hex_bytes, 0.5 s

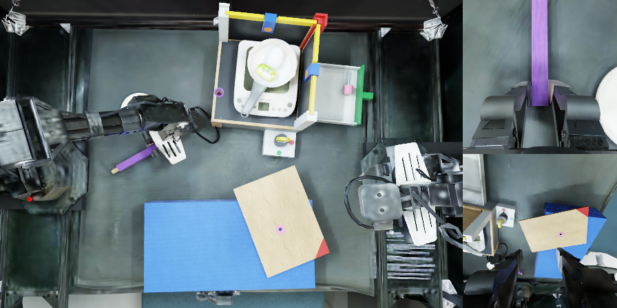R 261 551 -29, -32 95 -6, 14 -1 -99, 45. L -199 835 75, -43 87 -25, -49 0 87, 18. Camera 848, 2 100 8, 100 -2 0

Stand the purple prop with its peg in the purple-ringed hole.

8008008008008008004AE8E87F96757FF8097FFFFF
